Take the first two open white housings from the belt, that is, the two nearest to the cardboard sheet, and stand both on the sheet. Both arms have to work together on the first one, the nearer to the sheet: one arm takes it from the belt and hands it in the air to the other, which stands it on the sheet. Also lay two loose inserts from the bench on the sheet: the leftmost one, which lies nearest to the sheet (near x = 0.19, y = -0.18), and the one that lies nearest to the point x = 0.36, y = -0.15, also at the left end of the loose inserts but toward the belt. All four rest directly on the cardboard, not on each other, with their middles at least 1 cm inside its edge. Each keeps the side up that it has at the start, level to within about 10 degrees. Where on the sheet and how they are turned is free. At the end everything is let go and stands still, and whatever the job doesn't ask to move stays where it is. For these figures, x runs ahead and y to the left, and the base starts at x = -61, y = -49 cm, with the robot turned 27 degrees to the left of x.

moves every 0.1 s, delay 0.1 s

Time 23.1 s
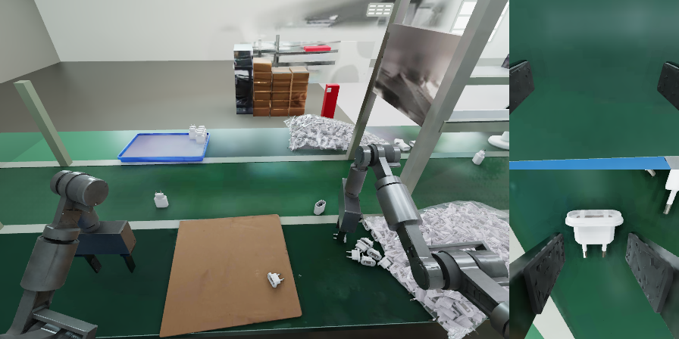C536 R575675386501600500475500403046e592617314 L396668348501600499600499501094e389641293 E500536

R500511499
R500508500
R500505500e493502498
R500502500500499500480e493501498
R499501500500500501480
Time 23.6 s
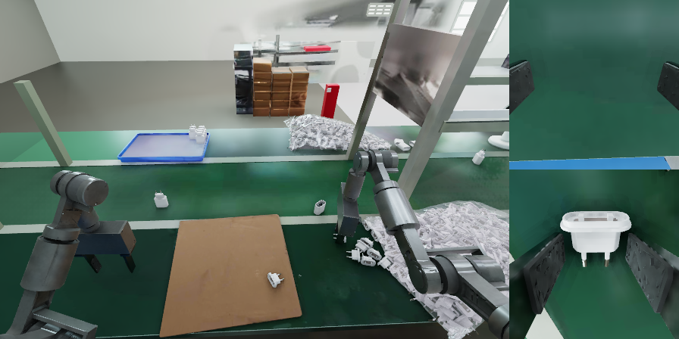C536 R575678386500600500476500403033e591618313 L396668348501600499600499501094e389641293 E500536

R500500500500500500493
R500500500500500500494
R500500500500500500494
R500493500500500500504
R500488500
R500487500
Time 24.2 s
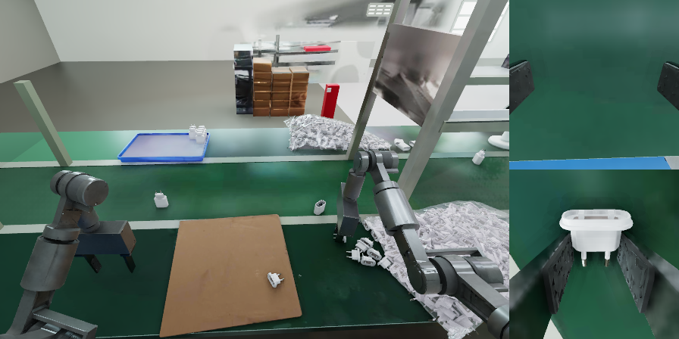C536 R575676386500600500476500403033e591618314 L396668348501600499600499501094e389641293 E500536

R500486500
R500486500
R500486500
R500492500
R500498500
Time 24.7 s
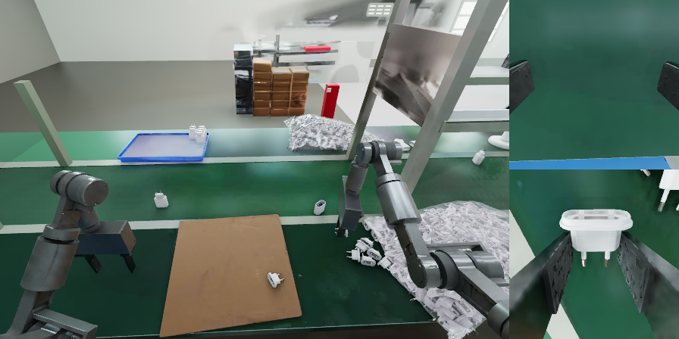C536 R575670386500600500476500403033e590616315 L396668348501600499600499501094e389641293 E500536

Re495500499
Re495500499
hold
hold
hold
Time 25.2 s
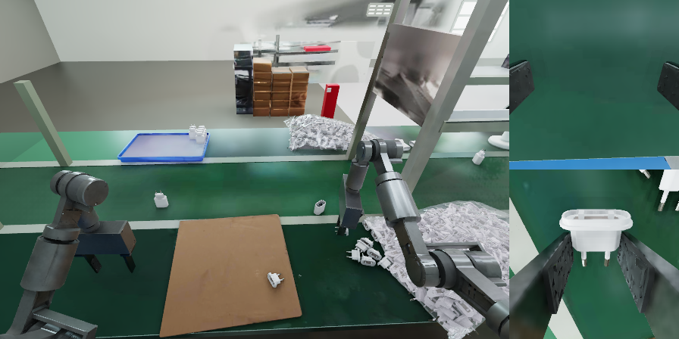C536 R575670387500600501476501403033e588615315 L396668348501600499600499501094e389641293 E500536

hold
R481502497500495500500e489500499
R434506489500484500500e464499495
R385507475499473500500e438496489
R365505461500468500500e426493482
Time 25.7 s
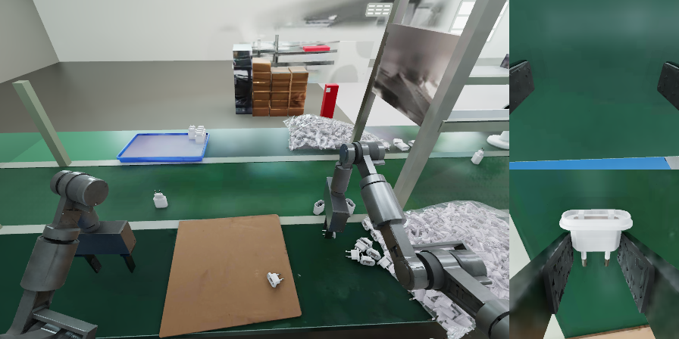C536 R549673380501600499498499400033e578615313 L396668348501600499600499501094e389641293 E500536

R378502455501470501500e433494478
R421500466500481501500e457495483
R468500485500493500500e482496493
R494500497
hold
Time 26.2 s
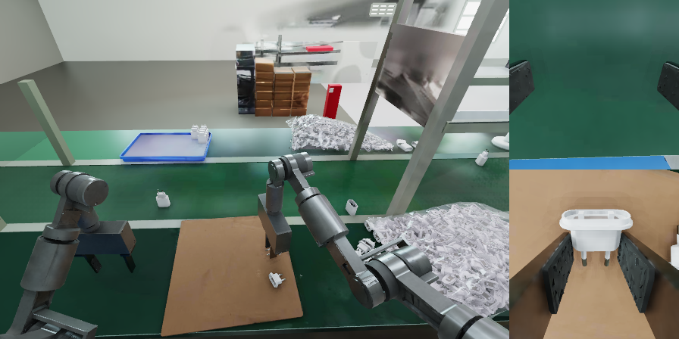C536 R513673367500600499528499404033e556613306 L396668348501600499600499501094e389641293 E500536

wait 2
R500506500
R500512500
R500509501
R501505500
R500504500
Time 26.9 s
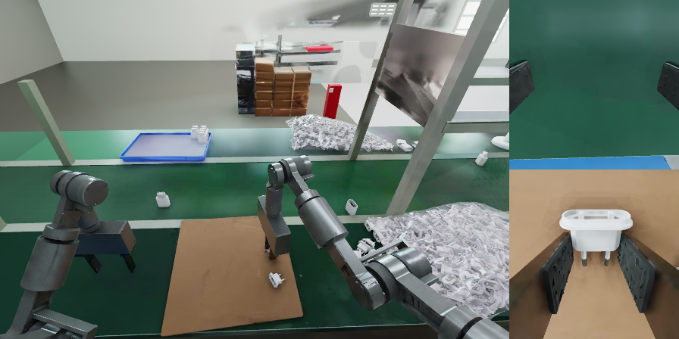C536 R513676367500600500528500404033e556614306 L396668348501600499600499501094e389641293 E500536

R500502500500500500514
R500500500500500500513
hold
hold
hold
